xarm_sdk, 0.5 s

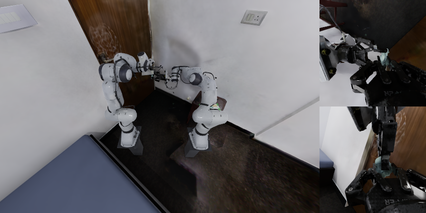R 638 157 252, -8 98 21, 93 0 36, 51. L 638 157 256, 32 -21 -92, 6 98 -20, 24. Camera -458 3 1034, 62 4 -79, 4 -100 -2
right.set_servo_cartesian([638.3, 157.1, 251.7, 59.8, -65.7, -147.3])
right.set_gripper_position(497)
left.set_servo_cartesian([637.8, 156.5, 256.3, -167.8, 19.2, -179.7])
left.set_gripper_position(230)

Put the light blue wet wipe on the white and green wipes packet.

right.set_servo_cartesian([638.3, 157.6, 251.4, 59.6, -65.6, -147.1])
right.set_gripper_position(108)
left.set_servo_cartesian([637.8, 157.0, 256.0, -167.8, 19.1, -179.7])
left.set_gripper_position(509)
